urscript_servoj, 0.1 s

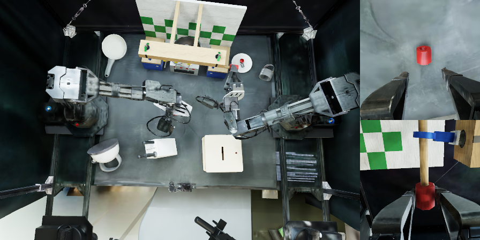R joints 17 2 32 -82 102 37, 120 -153 275, 100 6 0, 0 0 100, 24. L joints 1 16 10 1 63 109, 20 57 70, 1 0 -100, 32 95 0, 42. Camera -200 22 1029, 18 1 -98, 2 -100 -1
servoj([0.2934, 0.0435, 0.5557, -1.4295, 1.7723, 0.6387]) # right
rq_move(161) # right
servoj([0.0204, 0.2826, 0.1778, 0.0152, 1.0996, 1.9050]) # left
rq_move(89) # left

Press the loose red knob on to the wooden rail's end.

servoj([0.2923, 0.0411, 0.5667, -1.4322, 1.7715, 0.6362]) # right
rq_move(255) # right
servoj([0.0174, 0.2980, 0.2046, 0.0112, 1.0596, 1.9033]) # left
rq_move(87) # left
